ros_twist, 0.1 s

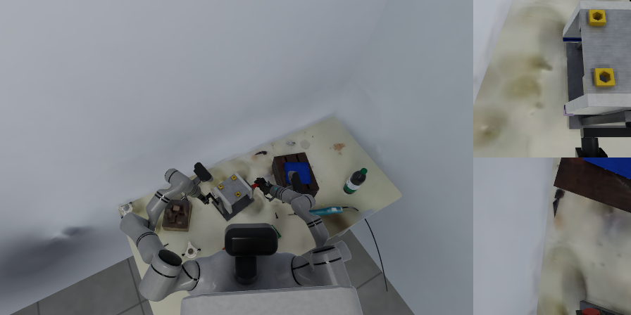R 458 -101 114, 61 46 -64, -52 -38 -77, 18. L 389 154 113, 18 -25 -95, -80 -59 1, 18. Camera -146 48 1287, 54 -4 -84, -4 -100 2

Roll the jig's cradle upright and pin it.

right_twist: {linear: {x: 0.018, y: -0.020, z: -0.002}, angular: {x: 0.00, y: 0.00, z: 0.00}}
right_gripper: {position: 0.000}
left_twist: {linear: {x: 0.000, y: 0.000, z: 0.000}, angular: {x: 0.00, y: 0.00, z: 0.00}}
left_gripper: {position: 0.000}
